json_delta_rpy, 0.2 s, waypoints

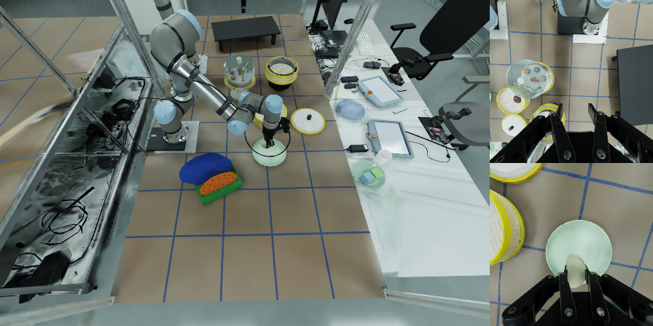R 549 -494 95, 0 0 -100, 20 -98 0, 36. L 427 253 438, -1 0 -100, -5 100 0, 57. Camera 424 -1125 998, 0 49 -87, 100 -1 -1

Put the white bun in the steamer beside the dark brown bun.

{"right": {"position": {"x": 15.8, "y": 42.0, "z": 4.1}, "grip": 0.40}}
